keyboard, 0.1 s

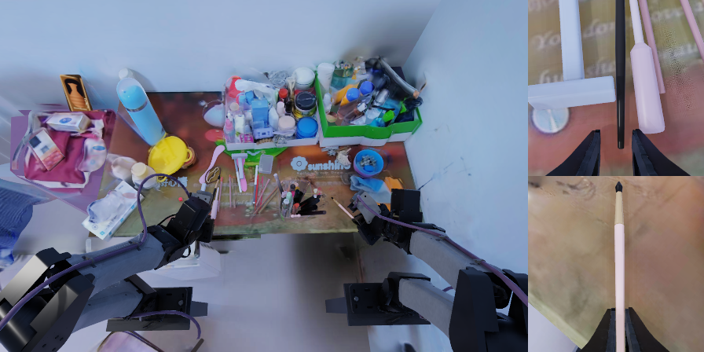R 273 839 242, -35 85 40, 75 0 66, 6. L -177 836 244, 12 85 52, 98 -1 -22, 20. Camera 854, 0 91 42, 100 0 0

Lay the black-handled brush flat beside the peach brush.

R> x6 L> f1 s1
